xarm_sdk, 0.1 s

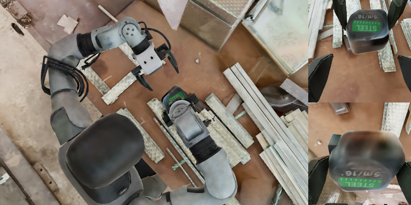R 256 17 125, 21 29 -93, -97 16 -17, 74. L 264 95 158, 0 -81 -58, -97 13 -18, 81. Camera 103 -61 1090, 11 13 -99, 77 -64 0
right.set_servo_cartesian([256.0, 17.0, 124.7, -169.4, 18.5, -95.7])
right.set_gripper_position(768)
left.set_servo_cartesian([263.8, 95.1, 158.2, -162.9, -52.3, -111.6])
left.set_gripper_position(845)

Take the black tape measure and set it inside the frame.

right.set_servo_cartesian([253.9, 19.7, 124.8, -169.2, 18.2, -95.1])
right.set_gripper_position(573)
left.set_servo_cartesian([263.8, 95.8, 160.0, -162.6, -52.2, -112.1])
left.set_gripper_position(848)
